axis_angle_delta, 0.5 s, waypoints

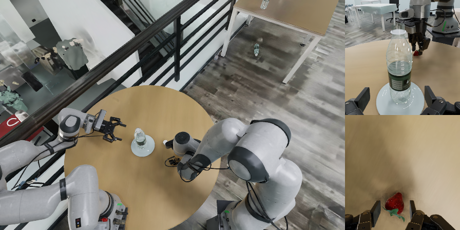R 269 -32 28, -1 0 -100, 46 -89 0, 52. L 389 311 158, -8 -91 -41, -100 9 0, 89. Camera -107 -12 1194, 52 4 -85, 6 -100 -1

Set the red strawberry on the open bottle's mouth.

right position: 0.0 0.1 0.5; rotation: 0.55 -0.82 0.16 0.4; gripper: 0.0
left position: 0.0 0.0 0.0; rotation: 0.88 0.46 -0.16 0.1; gripper: 8.9
